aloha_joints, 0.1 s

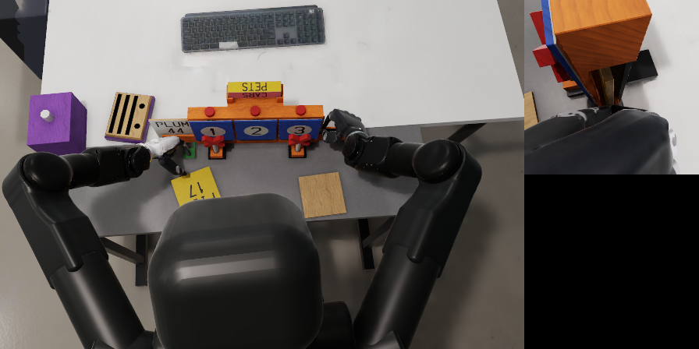R joints -84 -46 124 4 82 11 -38, 524 -182 58, 15 59 -79, 97 -24 0, 0, tips -21 100 163, -22 127 170, -27 102 120, -46 104 116, -64 103 111. L joints -89 42 -131 5 -60 7 15, 447 177 32, -28 -46 -84, 96 -8 -28, 54, tips -6 82 167, -6 152 177, 7 100 122, 26 105 118, 44 108 116. Camera 55 -34 1146, 31 1 -95, -2 -100 -2
[-1.555, 0.725, -2.293, 0.081, -1.044, 0.114, 0.257, 0.58, -0.006, 0.082, 0.167, -0.006, 0.152, 0.177, 0.007, 0.100, 0.122, 0.026, 0.105, 0.118, 0.044, 0.108, 0.116, -1.458, -0.804, 2.164, 0.076, 1.428, 0.199, -0.659, 0.00, -0.021, 0.100, 0.163, -0.022, 0.127, 0.170, -0.027, 0.102, 0.120, -0.046, 0.104, 0.116, -0.064, 0.103, 0.111]

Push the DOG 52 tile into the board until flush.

[-1.548, 0.722, -2.292, 0.079, -1.044, 0.118, 0.270, 0.64, -0.006, 0.082, 0.166, -0.006, 0.151, 0.177, 0.007, 0.100, 0.122, 0.026, 0.105, 0.118, 0.044, 0.108, 0.116, -1.468, -0.791, 2.175, 0.072, 1.443, 0.189, -0.672, 0.00, -0.021, 0.100, 0.163, -0.022, 0.128, 0.171, -0.027, 0.102, 0.120, -0.046, 0.104, 0.116, -0.064, 0.103, 0.111]
